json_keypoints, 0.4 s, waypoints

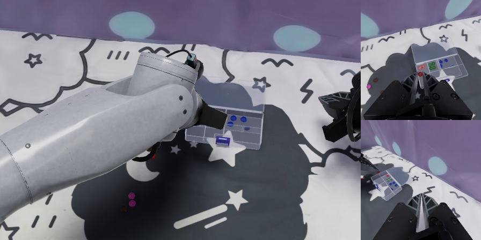R 574 -265 73, 62 48 -62, 61 -79 0, 0. L 549 -45 44, 44 -15 -89, -31 -95 0, 10. Camera 89 -54 842, 49 3 -87, 6 -100 0
{"right": {"points": [499.8, -323.2, 147.0, 567.9, -257.2, 72.7, 580.2, -273.0, 72.6]}, "left": {"points": [496.0, -27.0, 150.0, 544.0, -58.6, 43.7, 553.3, -30.5, 43.6]}}

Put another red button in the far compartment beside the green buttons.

{"right": {"points": [499.7, -323.2, 146.8, 567.9, -257.3, 72.6, 580.1, -273.1, 72.5]}, "left": {"points": [502.7, -43.5, 140.8, 552.2, -73.0, 34.8, 559.8, -49.8, 34.8]}}
